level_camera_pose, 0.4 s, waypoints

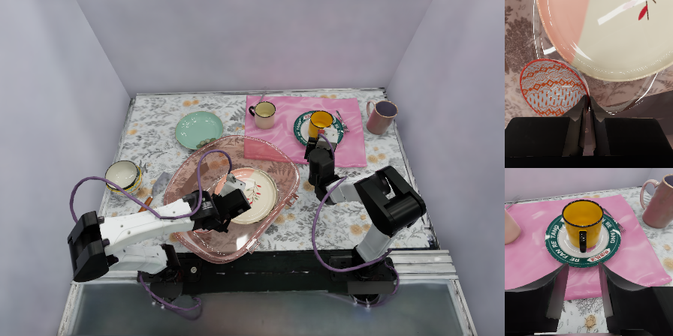R 220 850 594, 21 15 97, 98 -1 -21, 42. L -127 862 317, 2 88 47, 91 18 -38, 3. Camera 952, -2 86 51, 100 3 0
R555712398521515597598499479042 L468715329502588547591518462003

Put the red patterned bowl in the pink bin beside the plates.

L465721328495589546590524463000
